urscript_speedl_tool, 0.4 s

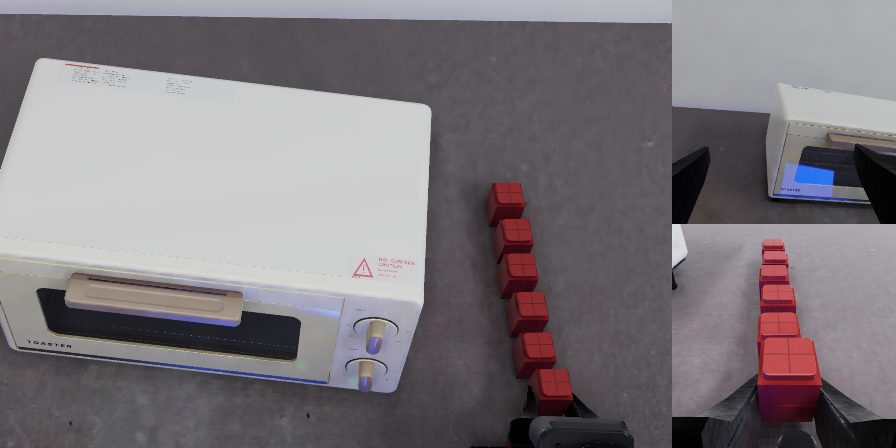R 278 891 409, -1 37 93, 100 1 1, 31. L -284 648 230, 18 4 98, 97 -20 -17, 93. Camera 921, 7 83 56, 100 -9 0

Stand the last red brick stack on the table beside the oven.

speedl(in_tool([-0.028, 0.001, 0.011, 0.00, 0.00, 0.00]), a=5) # right
rq_move(255) # right
speedl(in_tool([0.000, 0.000, 0.000, 0.00, 0.00, 0.00]), a=5) # left
rq_move(2) # left
